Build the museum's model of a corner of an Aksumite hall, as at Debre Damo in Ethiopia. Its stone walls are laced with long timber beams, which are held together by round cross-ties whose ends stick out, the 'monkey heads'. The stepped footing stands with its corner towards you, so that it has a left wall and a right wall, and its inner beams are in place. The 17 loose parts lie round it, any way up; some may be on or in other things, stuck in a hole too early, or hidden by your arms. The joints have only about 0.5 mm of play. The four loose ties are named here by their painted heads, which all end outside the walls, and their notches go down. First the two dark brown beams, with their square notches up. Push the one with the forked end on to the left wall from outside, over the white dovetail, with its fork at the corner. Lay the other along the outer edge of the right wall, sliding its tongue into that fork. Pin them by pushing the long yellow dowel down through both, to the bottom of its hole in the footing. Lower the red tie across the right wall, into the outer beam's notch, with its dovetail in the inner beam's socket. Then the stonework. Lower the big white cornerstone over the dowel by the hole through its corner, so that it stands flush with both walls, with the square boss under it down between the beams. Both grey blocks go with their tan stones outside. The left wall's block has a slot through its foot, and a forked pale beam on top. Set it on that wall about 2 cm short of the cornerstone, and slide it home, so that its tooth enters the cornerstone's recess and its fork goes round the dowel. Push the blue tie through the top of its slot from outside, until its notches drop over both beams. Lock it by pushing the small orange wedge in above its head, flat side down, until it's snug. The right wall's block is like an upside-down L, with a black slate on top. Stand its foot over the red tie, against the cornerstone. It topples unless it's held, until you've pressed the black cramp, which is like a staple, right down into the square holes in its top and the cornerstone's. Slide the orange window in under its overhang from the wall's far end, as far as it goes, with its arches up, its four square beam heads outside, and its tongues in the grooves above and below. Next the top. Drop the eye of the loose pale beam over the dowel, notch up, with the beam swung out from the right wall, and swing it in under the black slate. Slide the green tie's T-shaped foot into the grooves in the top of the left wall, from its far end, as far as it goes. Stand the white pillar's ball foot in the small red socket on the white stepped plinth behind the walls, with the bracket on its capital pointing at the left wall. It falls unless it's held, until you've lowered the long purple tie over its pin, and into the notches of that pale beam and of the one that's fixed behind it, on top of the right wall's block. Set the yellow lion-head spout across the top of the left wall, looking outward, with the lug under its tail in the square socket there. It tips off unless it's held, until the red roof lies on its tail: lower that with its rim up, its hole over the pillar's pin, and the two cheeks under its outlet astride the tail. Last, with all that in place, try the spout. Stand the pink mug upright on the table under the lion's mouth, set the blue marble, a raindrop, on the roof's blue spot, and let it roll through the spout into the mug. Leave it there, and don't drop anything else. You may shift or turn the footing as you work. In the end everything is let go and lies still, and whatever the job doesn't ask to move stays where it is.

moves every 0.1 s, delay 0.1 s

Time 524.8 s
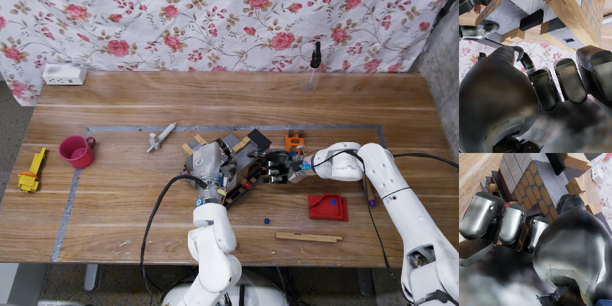C561 R516723374405501530498400500022e597670277 L502706367548572550440486579000e452709239

L493514494500508506500
L496515495499505503500
L499514496498504502500
L500514497498503502500
L501514497498503502500
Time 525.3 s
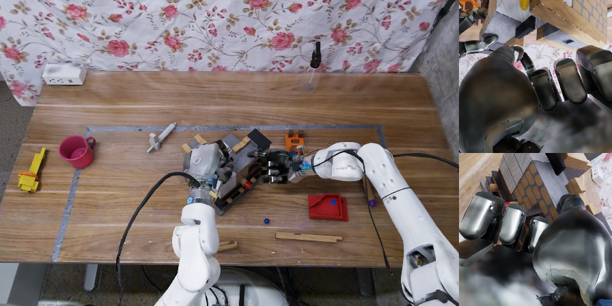C561 R516723374405501530498400500022e597670277 L501710366549575545449482584000e442710239

L501514498499503502500
L500513498
L499510498
L499508497
L499507496
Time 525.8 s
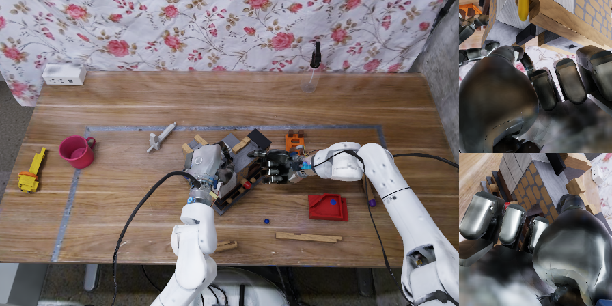C561 R516723374405501530498400500022e597670277 L502712367549575544451481585000e441710239

L500507496
L500507496
L500507496
L500505497
L500503498
hold
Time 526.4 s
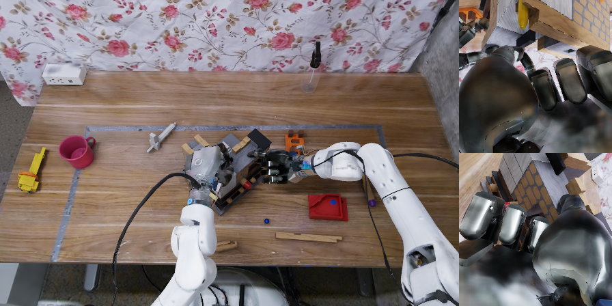C561 R516723374405501530498400500022e597670277 L502714366549576544451482586000e441710238

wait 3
L501501500
L501503500
L501504500
L501504500
L501504501
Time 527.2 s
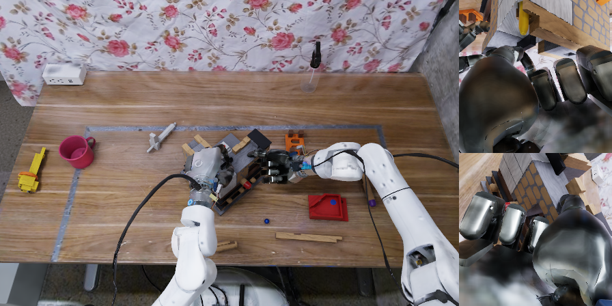C561 R516723374405501530498400500022e597670277 L502715366549576543451482586000e440710238

L501504501
L500504500
L500504500
L500504500
L500504500
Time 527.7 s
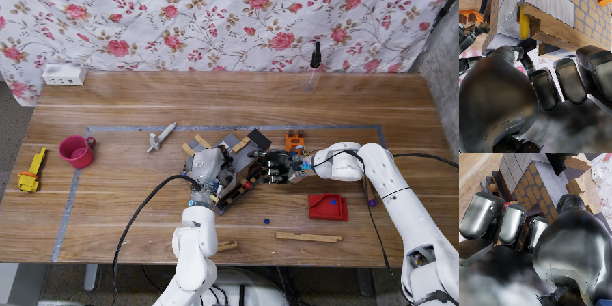C561 R516723374405501530498400500022e597670277 L502716366549575544452481585000e440710238

L500504500
L500504500
L500503499
L500503499
L500503499
L500503499
L500503500
L500503500
L500503499
L500502499
L500502499
L500503499
L498495498
L497487497
L495481495
L494476496
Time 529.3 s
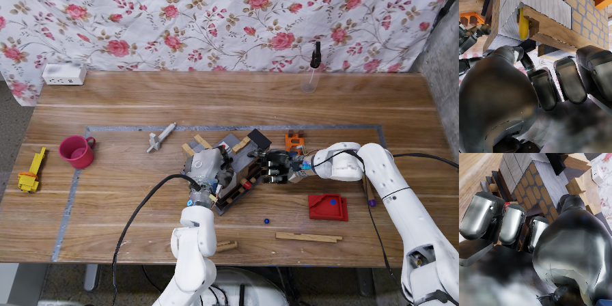C561 R516723374405501530498400500022e597670277 L501715364549577541452484586000e440710237

L496479499
L498486502
L499490503
L500490503
L500490503
L500490503
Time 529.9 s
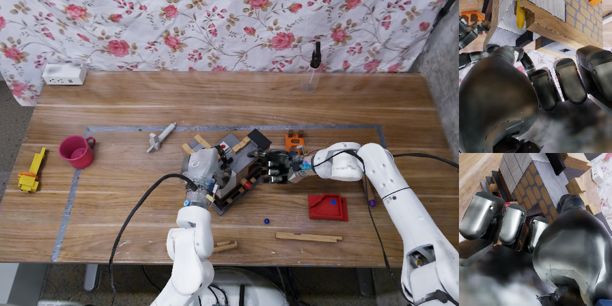C561 R516723374405501530498400500022e597670277 L500712364549577542452484586000e439711238

L500491503
L499493502
L500496501
L500498501
hold
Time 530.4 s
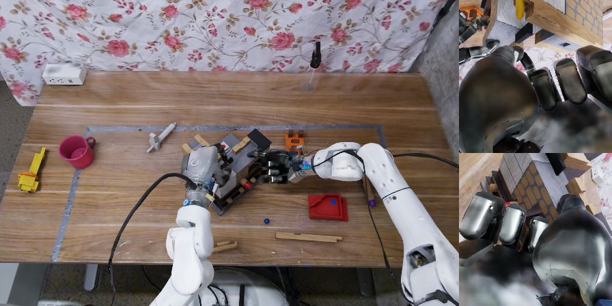C561 R516723374405501530498400500022e597670277 L500710364549576543452482586000e439710238

hold
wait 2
R500500500500500500515
R500501500500500500515
R500501500500500500514
R500498501
